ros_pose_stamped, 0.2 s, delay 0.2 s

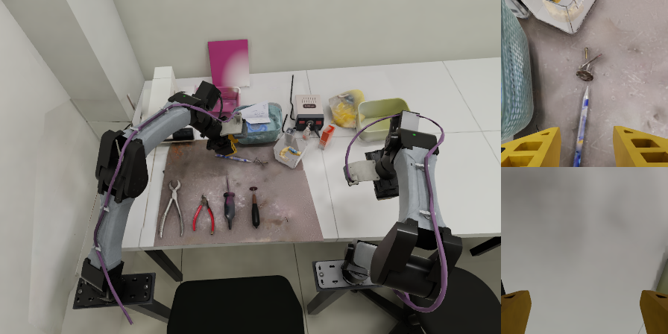R 213 -406 161, 23 -8 -97, 97 5 23, 72. L 402 -19 97, -4 -59 -80, -99 14 -5, 31. Camera -184 -47 891, 53 -2 -85, -6 -100 -2
right_pose: {position: {x: 0.2131, y: -0.4060, z: 0.1611}, orientation: {x: 0.686, y: 0.717, z: 0.050, w: 0.113}}
right_gripper: {position: 0.0718}
left_pose: {position: {x: 0.4025, y: -0.0186, z: 0.0972}, orientation: {x: 0.618, y: -0.721, z: 0.224, w: 0.220}}
left_gripper: {position: 0.0313}

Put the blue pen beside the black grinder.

right_pose: {position: {x: 0.2131, y: -0.4058, z: 0.1610}, orientation: {x: 0.686, y: 0.717, z: 0.051, w: 0.113}}
right_gripper: {position: 0.0725}
left_pose: {position: {x: 0.4092, y: -0.0319, z: 0.0817}, orientation: {x: 0.548, y: -0.765, z: 0.243, w: 0.236}}
left_gripper: {position: 0.0304}
